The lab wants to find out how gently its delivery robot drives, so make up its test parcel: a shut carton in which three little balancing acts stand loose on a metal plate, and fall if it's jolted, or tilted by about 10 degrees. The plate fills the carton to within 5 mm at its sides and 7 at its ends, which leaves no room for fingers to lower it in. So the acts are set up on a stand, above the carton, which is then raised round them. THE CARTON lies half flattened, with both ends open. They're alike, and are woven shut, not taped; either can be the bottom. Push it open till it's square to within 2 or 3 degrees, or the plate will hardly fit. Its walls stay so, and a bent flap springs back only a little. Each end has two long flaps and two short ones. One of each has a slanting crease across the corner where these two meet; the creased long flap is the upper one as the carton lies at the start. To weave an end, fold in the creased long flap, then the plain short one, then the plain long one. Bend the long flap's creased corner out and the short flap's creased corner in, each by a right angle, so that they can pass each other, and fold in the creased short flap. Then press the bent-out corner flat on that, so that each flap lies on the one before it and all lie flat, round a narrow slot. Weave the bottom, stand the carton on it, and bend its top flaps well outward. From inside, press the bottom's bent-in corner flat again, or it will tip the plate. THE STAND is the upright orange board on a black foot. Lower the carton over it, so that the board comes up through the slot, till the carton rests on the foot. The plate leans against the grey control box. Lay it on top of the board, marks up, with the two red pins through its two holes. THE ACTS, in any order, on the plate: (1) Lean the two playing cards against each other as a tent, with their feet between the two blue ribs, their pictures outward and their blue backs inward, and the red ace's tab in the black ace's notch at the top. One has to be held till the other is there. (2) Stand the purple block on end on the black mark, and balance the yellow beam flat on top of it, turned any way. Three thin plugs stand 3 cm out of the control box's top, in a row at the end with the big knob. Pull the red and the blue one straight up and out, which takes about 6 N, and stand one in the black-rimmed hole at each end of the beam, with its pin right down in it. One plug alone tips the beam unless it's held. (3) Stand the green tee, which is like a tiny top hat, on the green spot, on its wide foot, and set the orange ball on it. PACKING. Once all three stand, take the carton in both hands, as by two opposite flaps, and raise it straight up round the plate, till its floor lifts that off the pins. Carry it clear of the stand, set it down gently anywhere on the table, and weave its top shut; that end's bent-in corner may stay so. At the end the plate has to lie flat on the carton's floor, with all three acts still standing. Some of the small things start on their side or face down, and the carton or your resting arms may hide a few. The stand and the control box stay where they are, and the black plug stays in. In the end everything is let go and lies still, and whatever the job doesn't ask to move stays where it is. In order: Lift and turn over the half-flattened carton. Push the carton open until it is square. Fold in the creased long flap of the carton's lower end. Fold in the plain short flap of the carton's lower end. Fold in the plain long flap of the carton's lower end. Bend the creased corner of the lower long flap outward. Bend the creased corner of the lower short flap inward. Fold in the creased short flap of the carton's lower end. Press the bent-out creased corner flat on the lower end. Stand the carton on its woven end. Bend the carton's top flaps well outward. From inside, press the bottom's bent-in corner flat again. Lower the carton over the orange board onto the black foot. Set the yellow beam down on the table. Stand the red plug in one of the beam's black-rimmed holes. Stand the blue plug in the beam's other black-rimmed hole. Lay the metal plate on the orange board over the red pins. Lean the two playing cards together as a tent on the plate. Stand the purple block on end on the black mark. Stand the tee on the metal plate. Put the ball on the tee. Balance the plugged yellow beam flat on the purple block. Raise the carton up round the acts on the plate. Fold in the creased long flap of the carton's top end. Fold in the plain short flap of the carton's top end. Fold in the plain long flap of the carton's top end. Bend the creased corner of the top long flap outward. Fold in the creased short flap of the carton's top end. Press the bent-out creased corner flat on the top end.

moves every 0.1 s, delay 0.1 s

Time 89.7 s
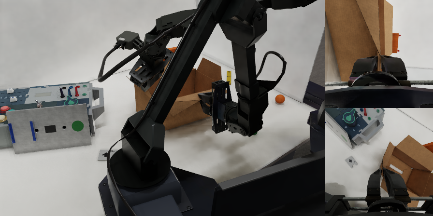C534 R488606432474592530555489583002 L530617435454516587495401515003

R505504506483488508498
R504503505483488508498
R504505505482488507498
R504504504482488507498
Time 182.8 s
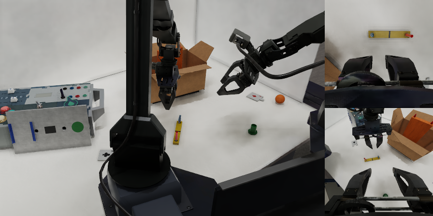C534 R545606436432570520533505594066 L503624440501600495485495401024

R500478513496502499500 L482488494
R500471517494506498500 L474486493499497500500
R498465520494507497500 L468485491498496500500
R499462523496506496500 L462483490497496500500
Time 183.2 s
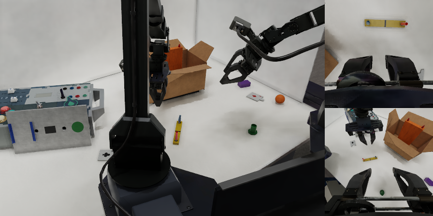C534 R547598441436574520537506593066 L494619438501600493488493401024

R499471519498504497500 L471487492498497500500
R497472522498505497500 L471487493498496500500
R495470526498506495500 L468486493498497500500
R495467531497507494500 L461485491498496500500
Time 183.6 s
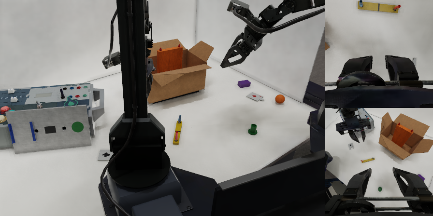C534 R548589447441578521541507591066 L485616435502599489492489401024

R496475524498505496500 L469487496500496501500
R494479526498505496500 L470486498500497501500
R490478531498506495500 L467486497499497501500
R488476537497507493500 L460485495499496500500
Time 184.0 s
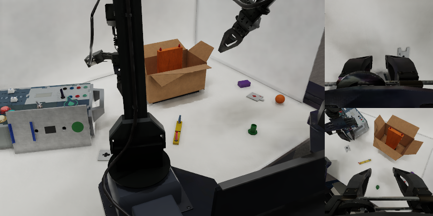C534 R547582455448582522547507588066 L474613432502599485496485401024

R490480528498505495500 L469488497500497501500
R488485529498505496500 L469489497500497501500
R485486533498506495500 L466488497500497501500
R483486539497507494500 L459488495499496501500
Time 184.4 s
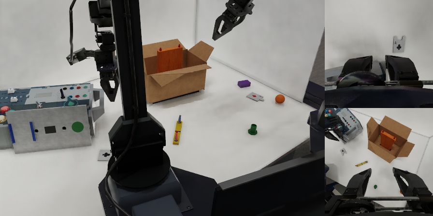C534 R544577465456587522553506585066 L462610429503599483500483401024

R487488530498505496500 L468492496499496501500
R485492530499505497500 L469494496498497501500
R481495533498506496500 L465495495498497501500
R478496537498506495500 L458494493497496501500
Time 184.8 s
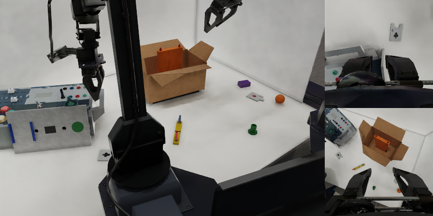C534 R539575475463591521559505581066 L451608427504598481504481402024

R483495529499504497500 L467495495498496501500
R483497528500504498500 L469497496498497500500
R480499532499505497500 L465497496498497500500
R477501534499505496500 L460497494498496501500
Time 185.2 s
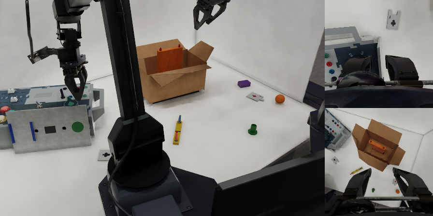C534 R533576485470593520563503577066 L439607425505597478508477403024

R483499527499504498500 L467497494499496501500
R490495515 L473498497499497501500
R496491508 L475498498
R498490505 L476498497499498501500
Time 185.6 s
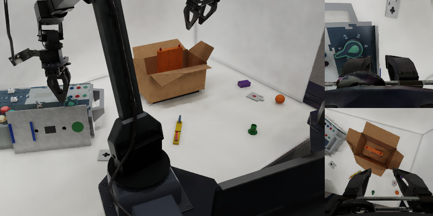C534 R528579492475595519566502575066 L429607422506597475512475404024

R498491504 L479498497
R498491504 L483498499499499502500
R498491504 L486498500
R498494503 L487497500500499501500
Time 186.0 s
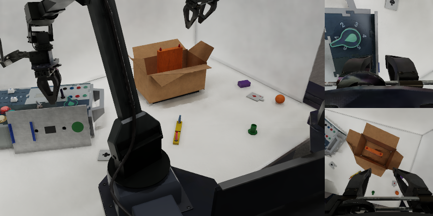C534 R528577493474594520566503575066 L423608421506596473514473405024

R499496502 L487497499
L487497499
L488497500
L491497501500500502500
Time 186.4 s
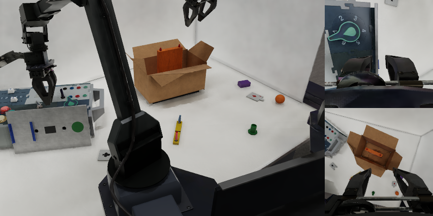C534 R527576493473594520567503575066 L420608420507596473515472405024

L493497501
L495497502
L496497502
L496496502
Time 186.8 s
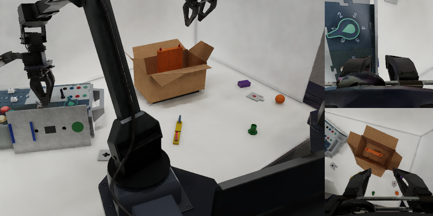C534 R527576493473594520567503575066 L419608420507596472515472405024

L497496502
L497497502
L498498501
hold
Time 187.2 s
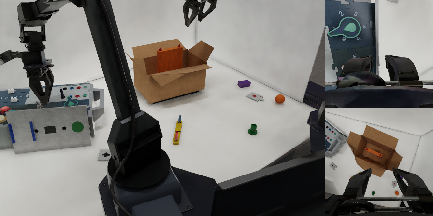C534 R527576493473594520567503575066 L418608421506596473515472405024

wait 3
L500506498
L501512496
L502516495
L503514494
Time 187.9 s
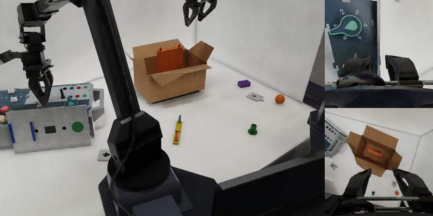C534 R527576493473594520567503575066 L418609421505596474515474405024

L503513494
L503513493
L503514493
L503513494
